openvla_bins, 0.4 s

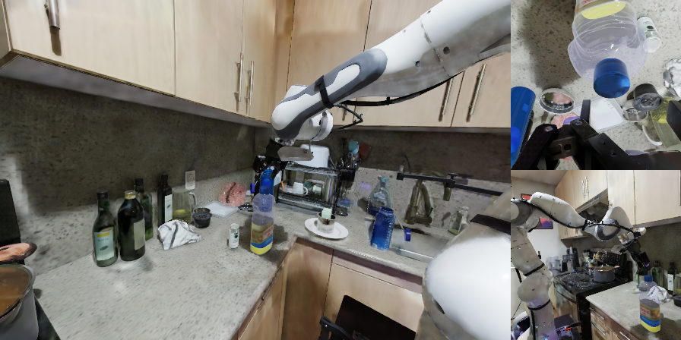R 37 32 693, -30 81 51, -83 4 -55, 74. Camera 468, 7 -98 -17

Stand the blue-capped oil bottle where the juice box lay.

129 123 125 128 128 128 215
